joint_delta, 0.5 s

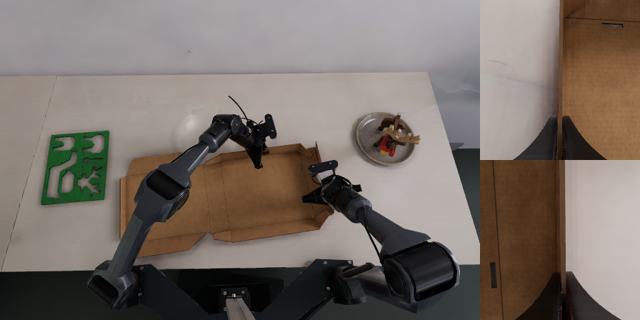R joints 9 86 -33 -30 35 32, 249 -292 53, 25 -21 -95, 12 -96 25, 2. L joints -36 146 -120 -35 55 63, 403 -104 37, 0 -53 -85, -99 -12 7, 3. Camera 7 -11 956, 37 -1 -93, -2 -100 0

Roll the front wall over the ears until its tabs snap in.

R690634481290640847498 L500497506504493500497
